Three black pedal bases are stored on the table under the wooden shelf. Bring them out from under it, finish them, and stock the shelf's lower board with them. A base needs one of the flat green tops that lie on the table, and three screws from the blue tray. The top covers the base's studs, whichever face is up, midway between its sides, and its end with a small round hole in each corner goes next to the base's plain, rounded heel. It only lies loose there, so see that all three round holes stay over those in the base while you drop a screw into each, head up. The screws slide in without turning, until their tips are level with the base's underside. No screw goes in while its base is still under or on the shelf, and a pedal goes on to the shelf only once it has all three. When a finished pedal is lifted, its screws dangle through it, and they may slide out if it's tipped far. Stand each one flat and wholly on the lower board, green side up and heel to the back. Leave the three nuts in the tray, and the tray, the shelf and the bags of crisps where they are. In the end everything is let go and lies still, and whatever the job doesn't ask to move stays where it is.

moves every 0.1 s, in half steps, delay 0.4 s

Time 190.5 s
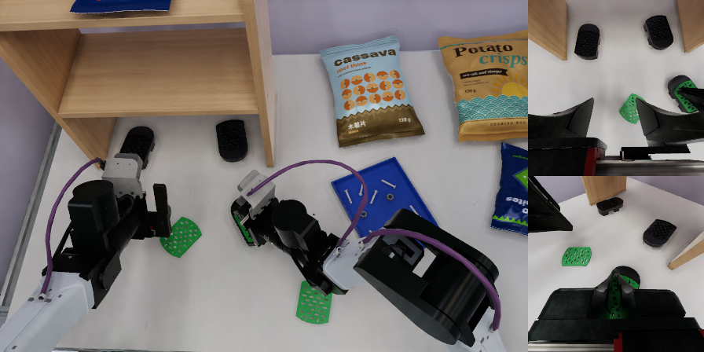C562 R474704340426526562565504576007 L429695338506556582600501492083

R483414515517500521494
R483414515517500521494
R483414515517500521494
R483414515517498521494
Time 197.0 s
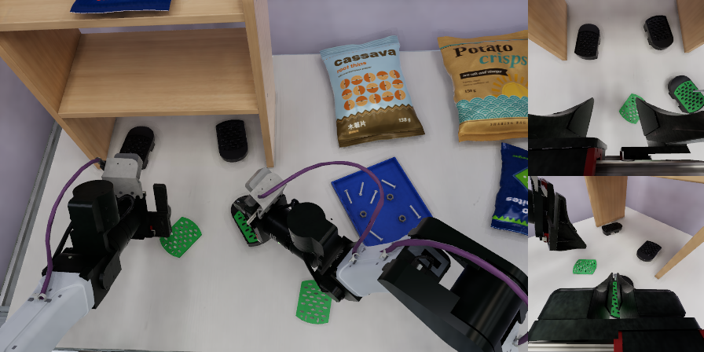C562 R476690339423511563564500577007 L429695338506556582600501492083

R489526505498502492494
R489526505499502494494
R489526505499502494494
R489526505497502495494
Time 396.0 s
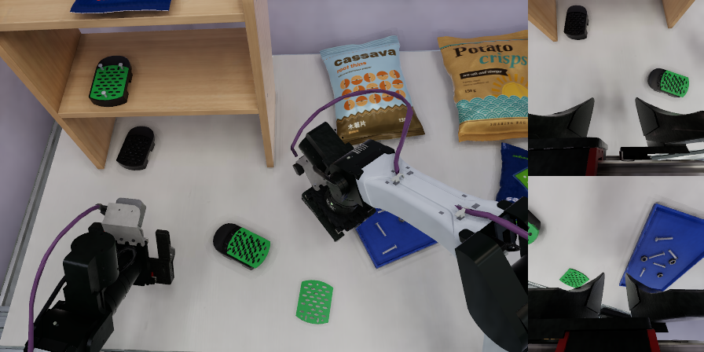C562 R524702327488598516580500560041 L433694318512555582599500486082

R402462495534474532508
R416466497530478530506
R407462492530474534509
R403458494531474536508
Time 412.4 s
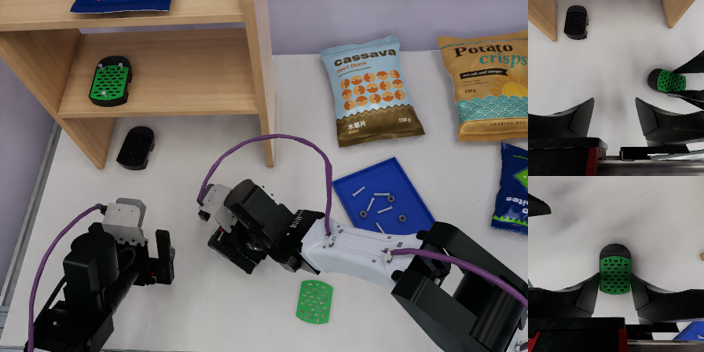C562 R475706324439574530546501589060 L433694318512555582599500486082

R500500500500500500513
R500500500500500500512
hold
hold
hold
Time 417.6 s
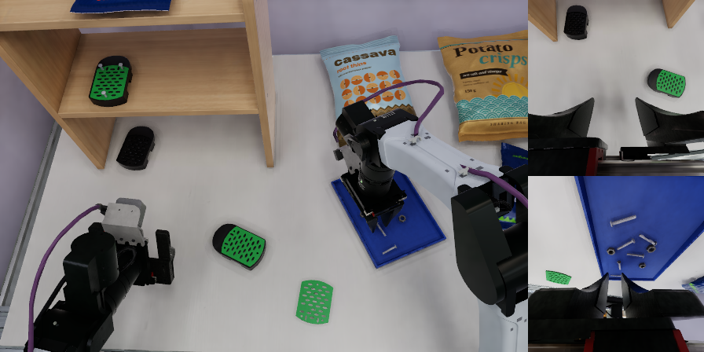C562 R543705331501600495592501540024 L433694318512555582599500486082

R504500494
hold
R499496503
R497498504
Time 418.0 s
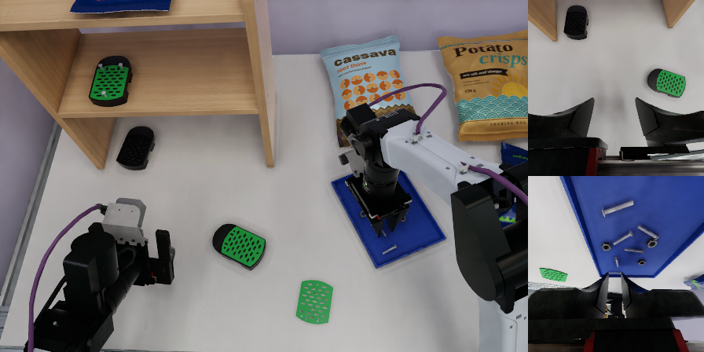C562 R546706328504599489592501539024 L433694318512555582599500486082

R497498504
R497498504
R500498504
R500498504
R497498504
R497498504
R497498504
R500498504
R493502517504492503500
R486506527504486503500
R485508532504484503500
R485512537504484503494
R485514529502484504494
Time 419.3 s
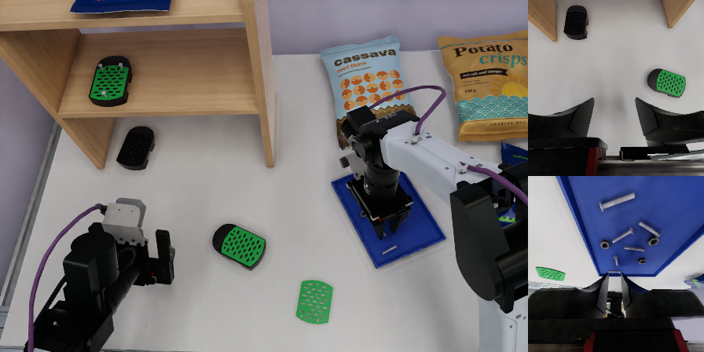C562 R546706327505599488592501539024 L433694318512555582599500486082

R486514527502484504500
R484512526502484504500
R485510523502486504500
R485514519501490502500
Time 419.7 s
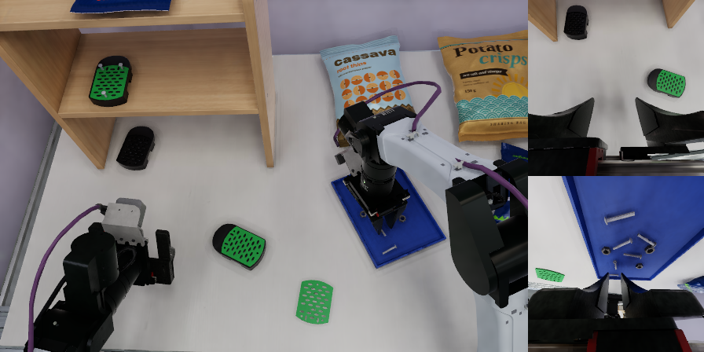C562 R545707330504599489590501544021 L433694318512555582599500486082

R486518513498492501500
R487516511
R487512511
R487506509
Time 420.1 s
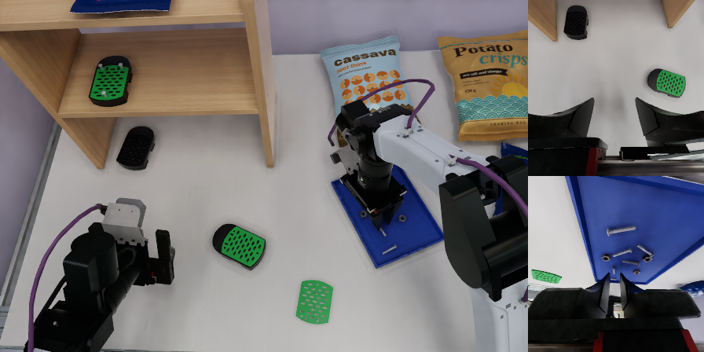C562 R545709333504599489587502549019 L433694318512555582599500486082

R487502509
R487502509
R488504508
R489504505
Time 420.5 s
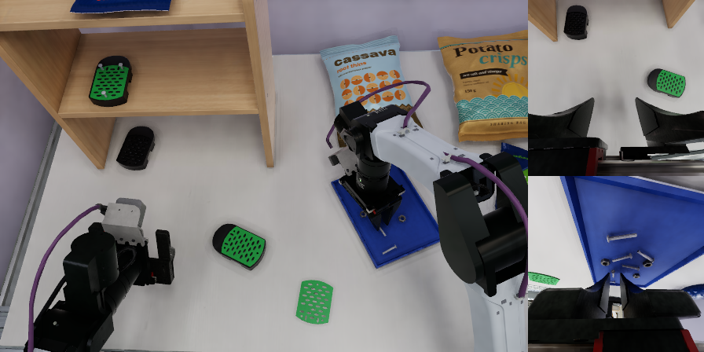C562 R545710333505599488586502551019 L433694318512555582599500486082

R491504500
R493502499
R494500501
hold
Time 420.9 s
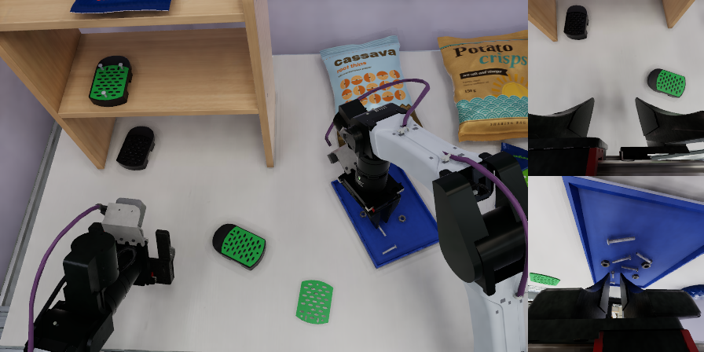C562 R544710334504599489586502551019 L433694318512555582599500486082

hold
hold
hold
R502506499
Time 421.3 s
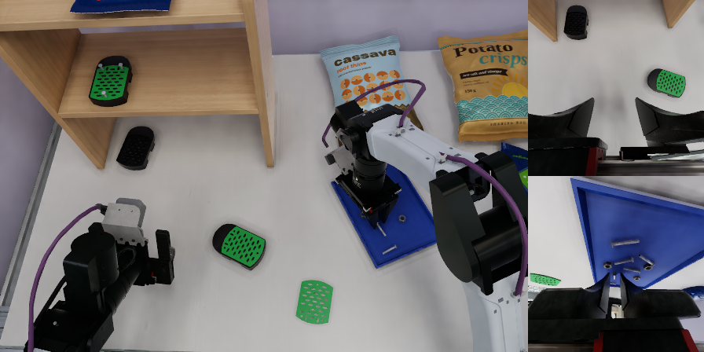C562 R543711334505599489585502552019 L433694318512555582599500486082

R502514499497502499500
R502512499
R502510499
R501508497497502499481
R502508499497502499481
R501508497497502499490
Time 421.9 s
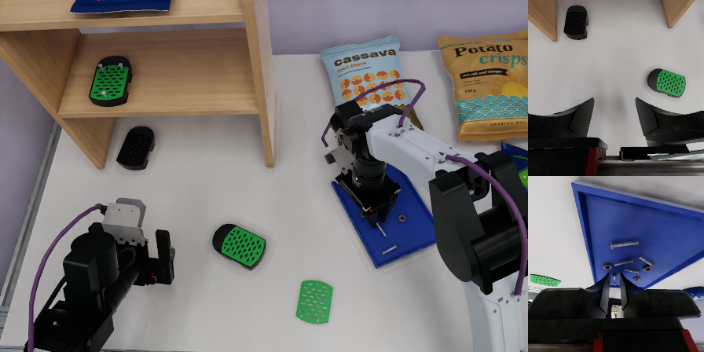C562 R543711335505599489585502552019 L433694318512555582599500486082

R501508497498502501494
R501508497498502501494
R501508497498502501494
R500492496503502501494
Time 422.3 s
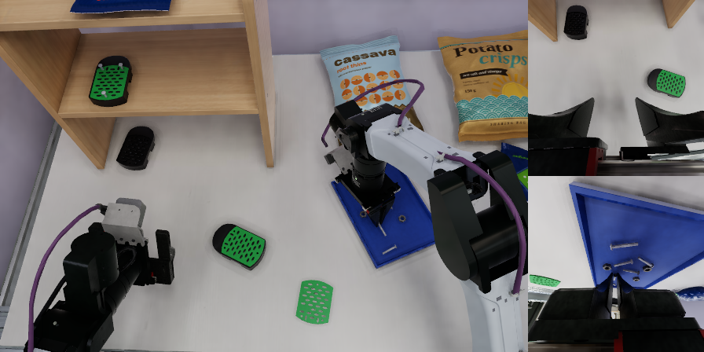C562 R543711335505599488585502552006 L433694318512555582599500486082

R500478496506500504494
R502454495512500507494
R501430497520500508494
R480416496530496516494
R459406502543492524494
R436418500550488529494
R417432503553484532494
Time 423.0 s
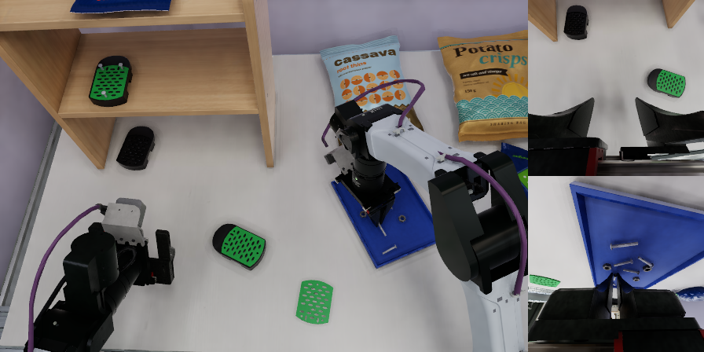C562 R544711335505599489585502552006 L433694318512555582599500486082

R408446507553484534494
R408450512553486534494
R407444515554488538494
R404436518557488539494
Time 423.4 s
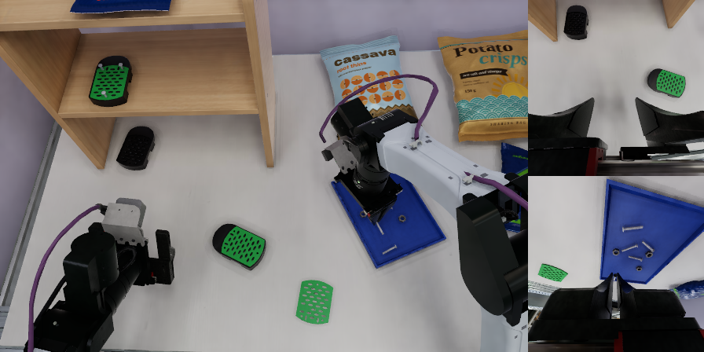C562 R539702333497600504583500556006 L433694318512555582599500486082

R402426519559486542494
R400422523557486543494
R401420522557488543494
R401416522556488546494
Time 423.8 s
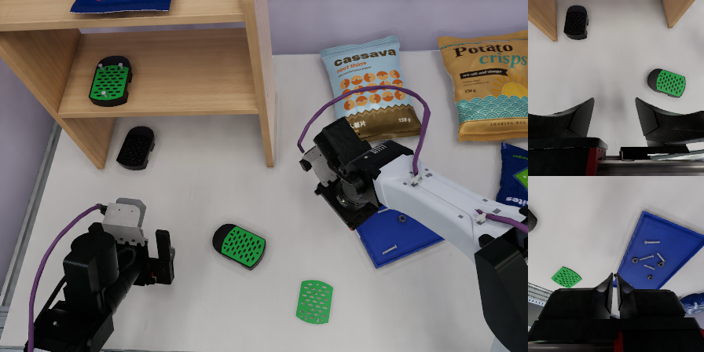C562 R527700330483596522577499564006 L433694318512555582599500486082

R401414520556488546494
R402408519557488548494
R401402522558490550494
R403398521559490551494
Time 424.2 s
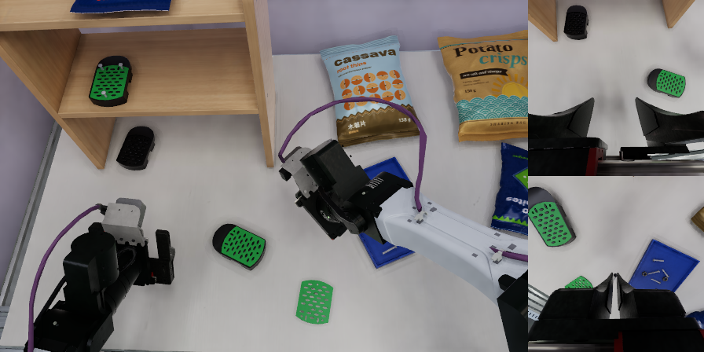C562 R515696330466586539571496571006 L433694318512555582599500486082

R403400521558492554494
R403400521559492556494
R402408519559492556494
R402416519557492557494
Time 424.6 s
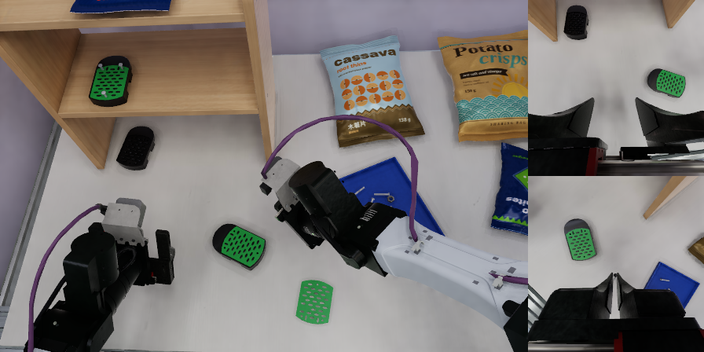C562 R502692329449571549564494576006 L433694318512555582599500486082

R406432517554492556494
R411436515553492554494
R425446515548494548494
R436454516541496542494
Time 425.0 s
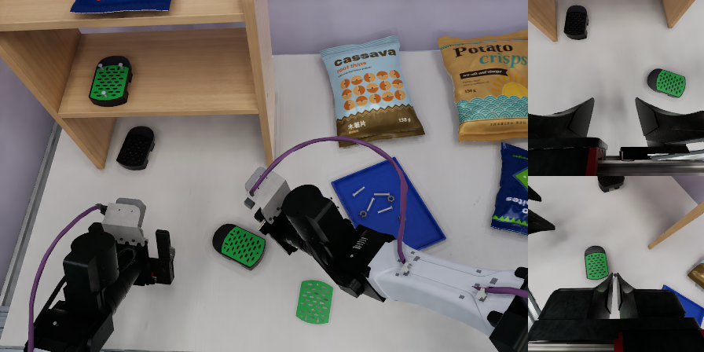C562 R488687329433548557560490579006 L433694318512555582599500486082

R461448515532500533494
R478458515523504524494
R488460512518504518494
R490470512513504514494
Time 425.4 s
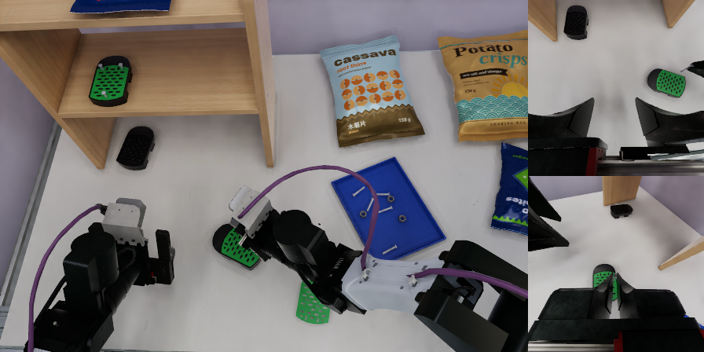C562 R475691329423528557556488582006 L433694318512555582599500486082

R494482510512504510494
R493476508512504510494
R493470508512504510494
R493466508511504508494
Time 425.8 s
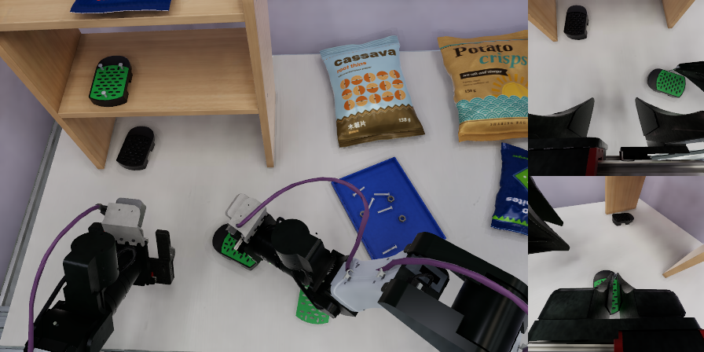C562 R472694330421521558557487581006 L433694318512555582599500486082

R493468508509504509494
R494472510508504507494
R494476510507504505494
R492474511507504505494
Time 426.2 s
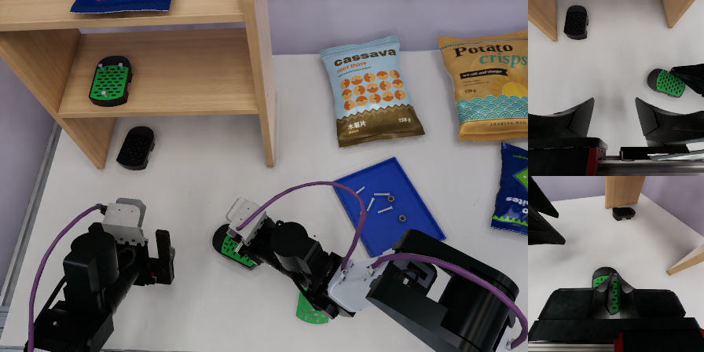C562 R472698330422522558556486581006 L433694318512555582599500486082

R492472511508504507494
R492472511508504507494
R494472510507504505494
R493472508507504505494
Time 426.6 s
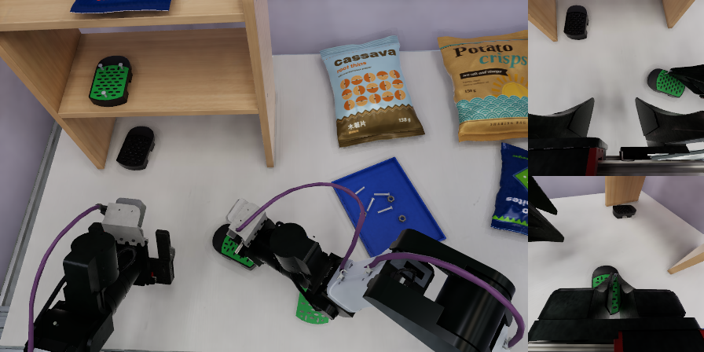C562 R472699330422523558556486582006 L433694318512555582599500486082

R493472508507504505494
R493472508507502505494
R495474507507502505494
R496478506504500505494
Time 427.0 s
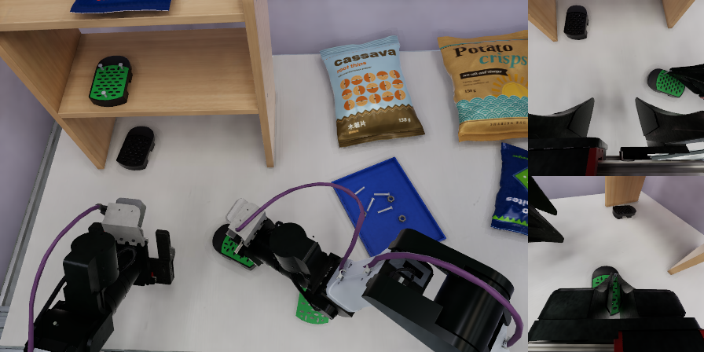C562 R472699330422523558556486581006 L433694318512555582599500486082

R497480504504500505494
R496482502504500505494
R498482501
R498484501
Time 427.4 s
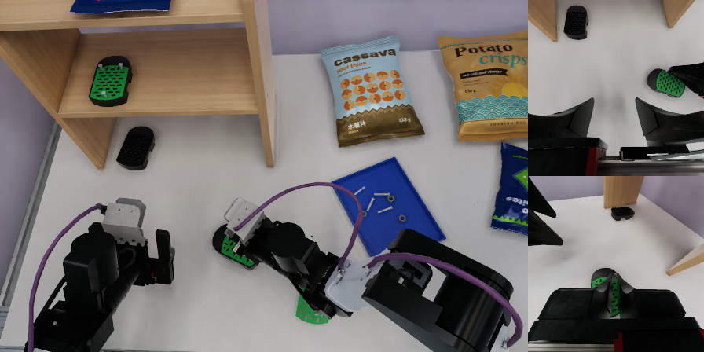C562 R472698331423522559557485581006 L433694318512555582599500486082

R498486501
R498488501
R500490500
R500492500
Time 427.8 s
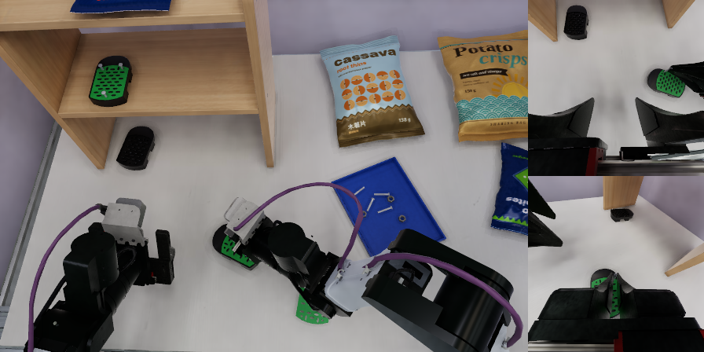C562 R472698331423521560558485580006 L433694318512555582599500486082

R500492500
R499494498
R499494498
R499496498
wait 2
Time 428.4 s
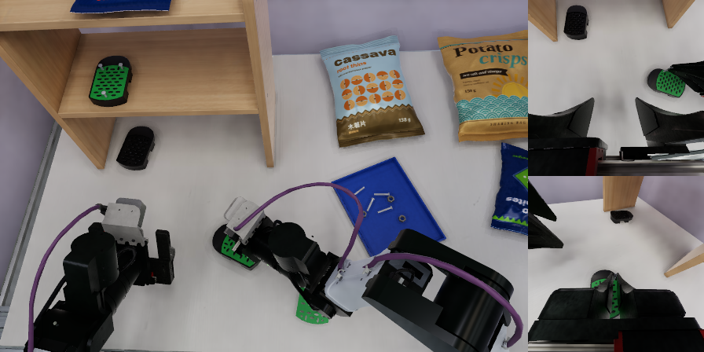C562 R471697331422520560558485580006 L433694318512555582599500486082

hold
hold
hold
hold
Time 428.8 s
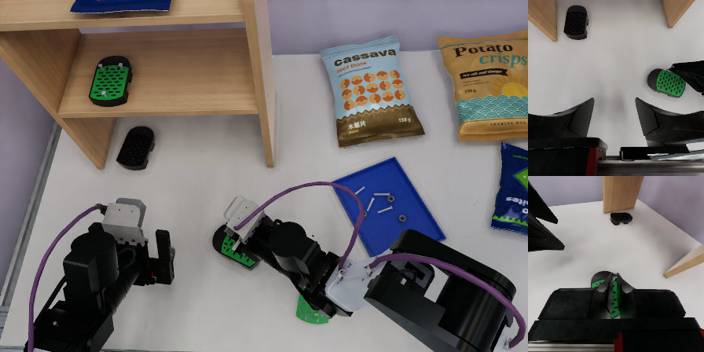C562 R471696331422519560558485580006 L433694318512555582599500486082

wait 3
R504508498497500499494
R507512496
R507512496
R507512496
R506516495496500497494
R509522496494500496494
R509526496494500496494
R509530496495500494494
R509532496495500494494
R508536494493500495494
R507540496492500493494
R507542496492500493494
R507546496492500493494
R507548496491500491494
R507548496491500491494
R507548496491500491494
R507548496491500491494
R507548496491500491494
R507542496492500493494
R505528497496500495494
R505518497
R505518497
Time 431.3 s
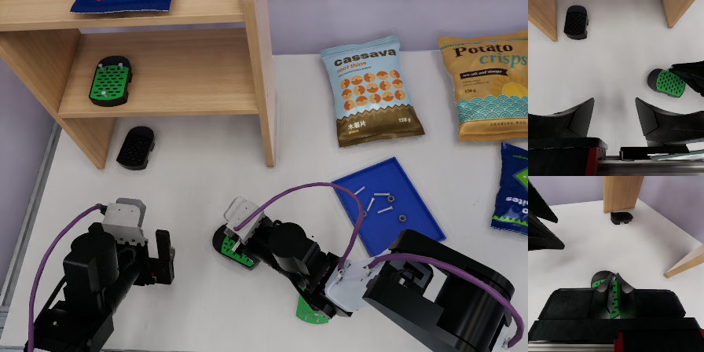C562 R471697331422520560558485580006 L433694318512555582599500486082

R505518497496500495494
R505518497496500495494
R505516497496500495494
R505516497
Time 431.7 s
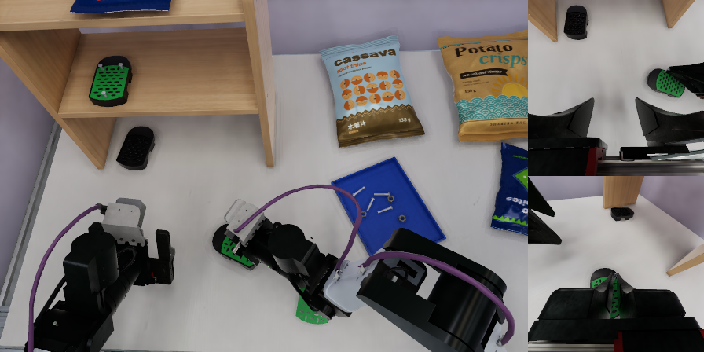C562 R471699331423521560558485580006 L433694318512555582599500486082

R505516497496500495494
R504510498
R504510498
R504510498
R504510498
R504510498
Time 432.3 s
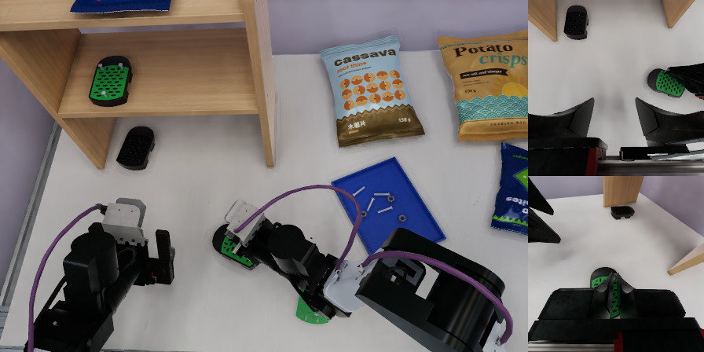C562 R471700331423522560558485580006 L433694318512555582599500486082

R504508498
R504510498
R504508498
R504508498
R504508498
R503508496
R505510496
R505510496
R506508495
R505508496
R505510496
R507510496
R507508496
R505508496
R503508496
R504508498
R504508498
R504506498
R504506498
R495484507
R491480509505502506494
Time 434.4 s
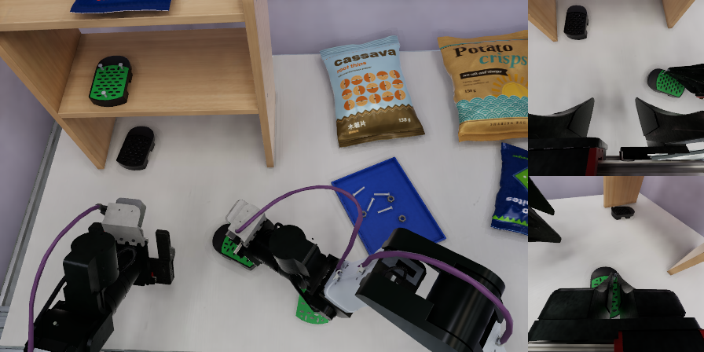C562 R472700331422521559557485580006 L433694318512555582599500486082

R491480509504502505494
R493480508504502505494
R493480508504502505494
R492482506504502505494
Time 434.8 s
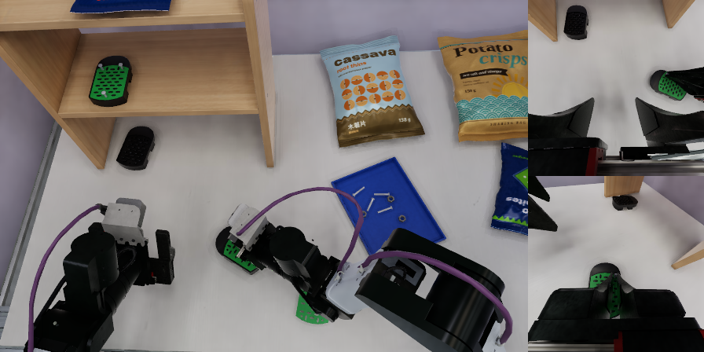C562 R473704329423527558557485581006 L433694318512555582599500486082

R492482506504500505494
R492482506504500505514
R492482506504500505510
R494482505504502505509
R491480504505500506500
R493480504505500506500
R493480504505500506500
R493464504507500510500
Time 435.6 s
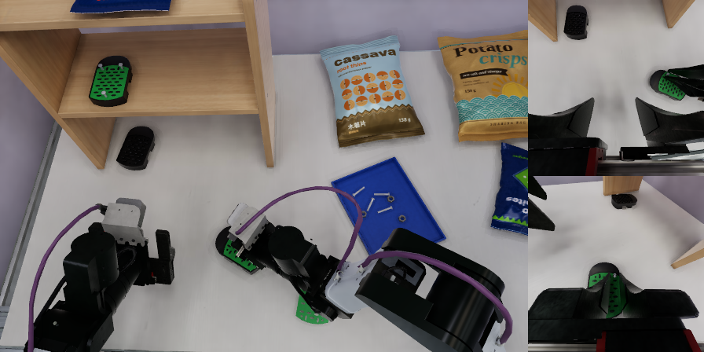C562 R474704330424528559557485581017 L433694318512555582599500486082

R493448504509500513500
R502424504509506513500
R513400503509512513500
R531406500500526504500
R548430494489536496500
R563476487478542486500
R573514484470546479500
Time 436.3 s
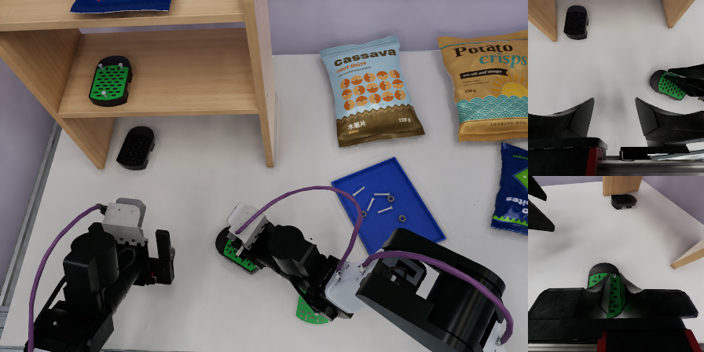C562 R474703330424527560558485580017 L433694318512555582599500486082

R579530488464550477500
R579522488465552479500
R575506490465552484500
R573496489467552487500
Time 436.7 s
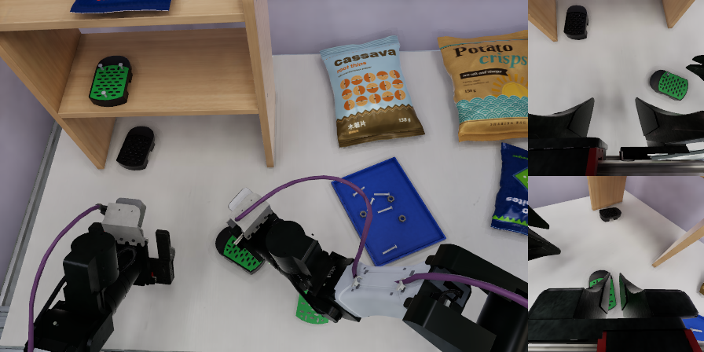C562 R478691330434528569569486571017 L433694318512555582599500486082

R574496488466552490500
R576500487464552491500
R580504485464552491500
R582504486463554493500
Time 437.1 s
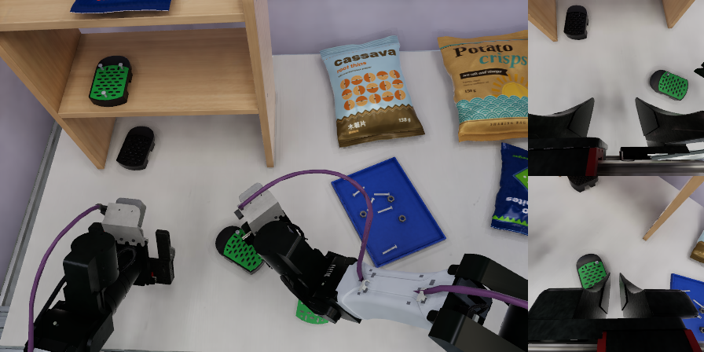C562 R488696329455548575582488556017 L433694318512555582599500486082

R587502486464556495500
R590500489465556497500
R590502487465556497500
R587502486464556500500
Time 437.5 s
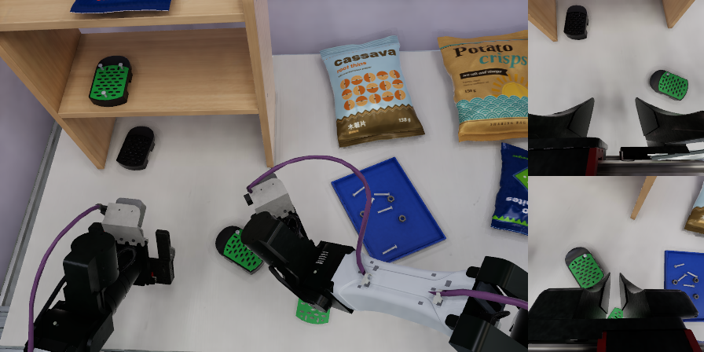C562 R495697326474563573591492540017 L433694318512555582599500486082

R582504482463554502500
R579510479462552503500
R576514474461552506500
R574516473459550507500
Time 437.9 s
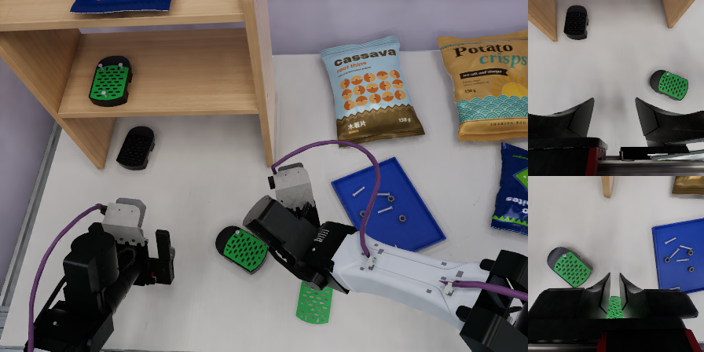C562 R505697325492575566598495517017 L433694318512555582599500486082

R571518472460550509500
R568518471459550511500
R566520470460550513500
R563518469461548515500
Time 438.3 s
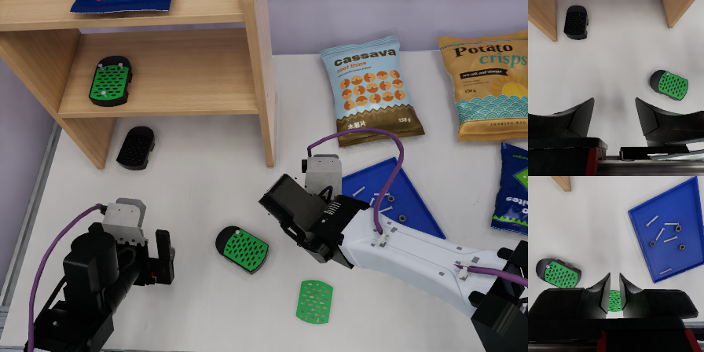C562 R515697325505584554600499493017 L433694318512555582599500486082

R561516470461548517504
R558514469462548519500
R557514467464548522500
R556512464464548522500
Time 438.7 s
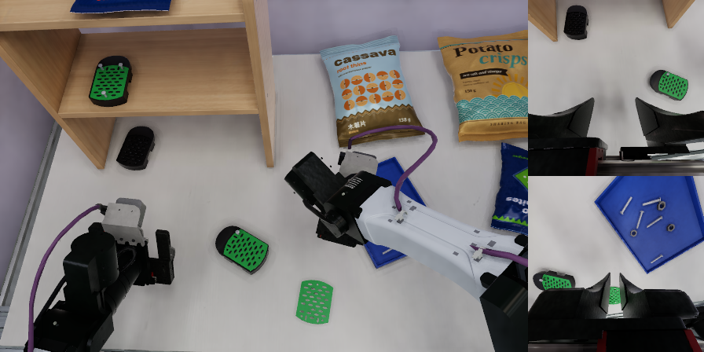C562 R524698323510592537595502469017 L433694318512555582599500486082

R557514461465548524500
R557512457466546526500
R540508458472534520500
R533506459477530520500
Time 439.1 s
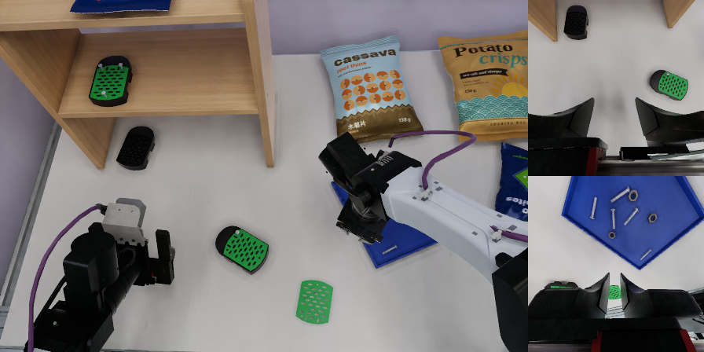C562 R532700323508597522584505446020 L433694318512555582599500486082

R527502464482526518500
R526504463482524518500
R523500469486520513500
R516502474490516512500
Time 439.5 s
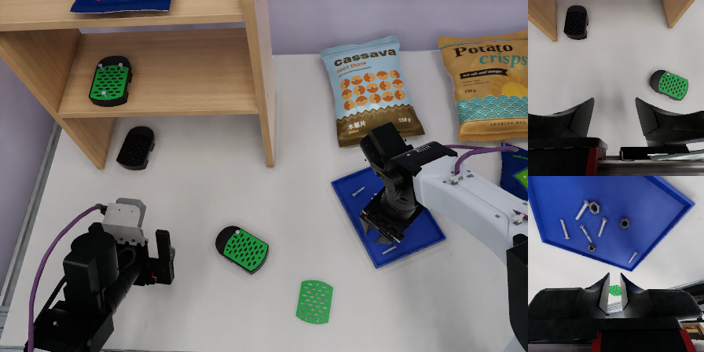C562 R540702322501600509570506429020 L433694318512555582599500486082

R510504475491512509500
R508508476494510510500
R509512478493510508500
R512514479493512508500
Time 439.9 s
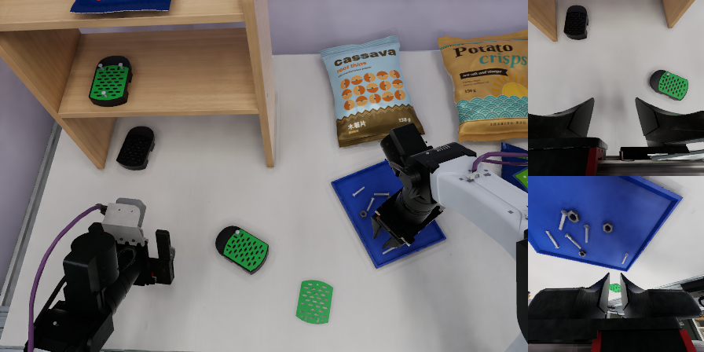C562 R544703320495600503561505421020 L433694318512555582599500486082

R508510480494510505500
R506506481494508505500
R504504480495504503500
R506502479495504503500
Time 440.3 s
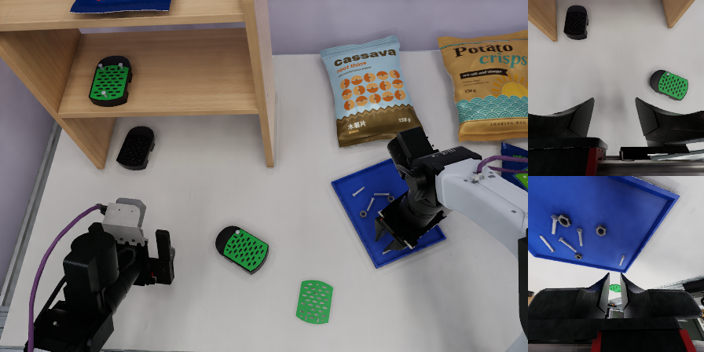C562 R545705319492600501559506419020 L433694318512555582599500486082

R505502478495504503500
R506502477492504502500
R504500480494504501500
R504494489
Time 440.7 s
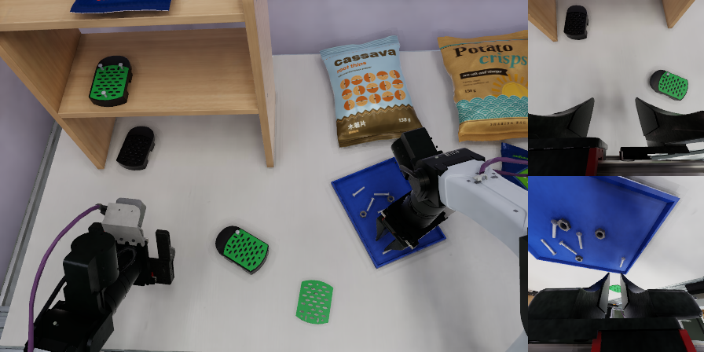C562 R545706319490600502557507418020 L433694318512555582599500486082

R500494491
R501496493
R502500495
R502502495
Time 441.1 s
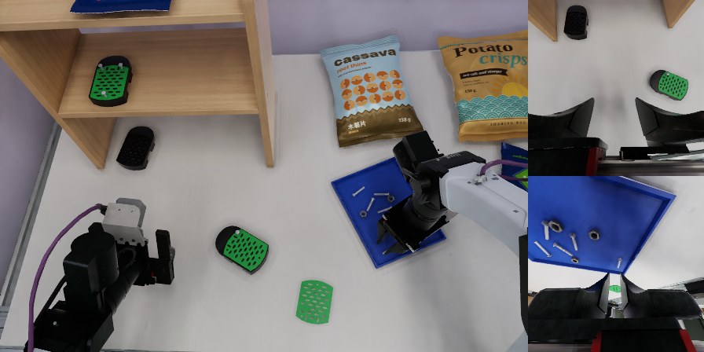C562 R545707318490599500556506417020 L433694318512555582599500486082

R501502497
hold
hold
hold
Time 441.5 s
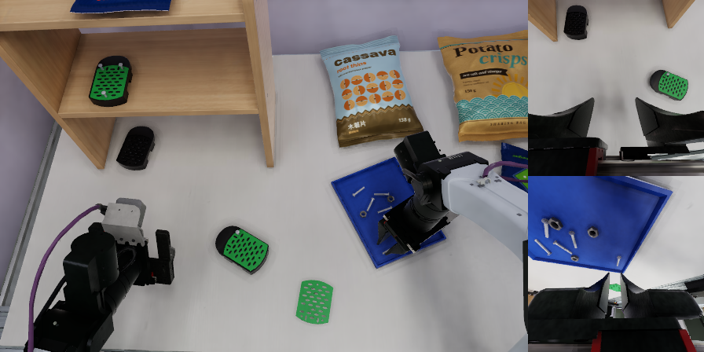C562 R545706317489599500555506417020 L433694318512555582599500486082

hold
R512508507498504501500
R521512512496510500500
R527514514496510500500
R524518513495510498500
R516520510493506499500
R514520511493506499500
